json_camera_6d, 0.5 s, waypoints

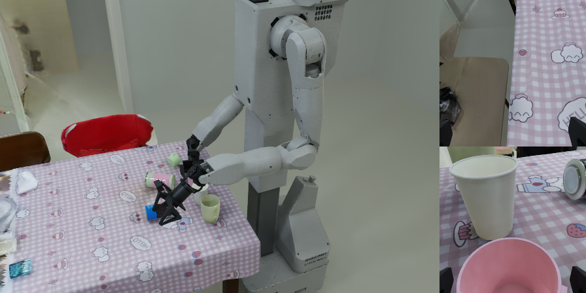R -122 153 2034, 6 74 -67, -100 7 -2, 89. L -223 252 1555, -71 71 2, -38 -40 83, 89. Base. Head 0 66. Camera 1320, 0 -83 -56
{"right": {"position": [-0.122, 0.153, 2.034], "rotation": [-0.034, -0.666, -0.745, -0.998, 0.068, -0.016], "gripper": 0.089}, "left": {"position": [-0.223, 0.252, 1.555], "rotation": [-0.600, -0.579, -0.552, -0.377, -0.404, 0.833], "gripper": 0.089}, "base": [0.000, 0.000, 0.000], "head": [0.000, 1.157]}

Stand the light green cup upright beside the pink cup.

{"right": {"position": [-0.140, 0.040, 2.048], "rotation": [-0.175, -0.573, -0.800, -0.967, -0.053, 0.249], "gripper": 0.090}, "left": {"position": [-0.223, 0.252, 1.555], "rotation": [-0.600, -0.579, -0.552, -0.377, -0.404, 0.834], "gripper": 0.089}, "base": [0.000, 0.000, 0.000], "head": [0.000, 1.157]}
